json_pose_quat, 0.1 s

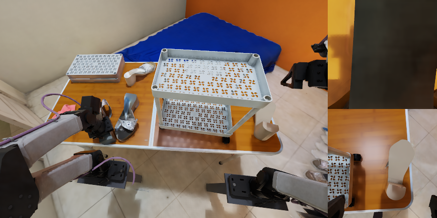R 281 -358 298, 46 0 -89, -2 -100 -1, 90. L 176 361 17, 21 16 -97, 54 -84 -2, 45. Camera -28 11 620, 50 10 -86, 11 -99 -5
{"right": {"position": [0.281, -0.358, 0.298], "rotation": [0.000, -0.971, 0.009, -0.239], "gripper": 0.090}, "left": {"position": [0.176, 0.361, 0.017], "rotation": [0.046, -0.952, -0.279, -0.121], "gripper": 0.045}}

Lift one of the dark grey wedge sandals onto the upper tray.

{"left": {"position": [0.175, 0.360, 0.038], "rotation": [0.047, -0.953, -0.274, -0.117], "gripper": 0.000}}
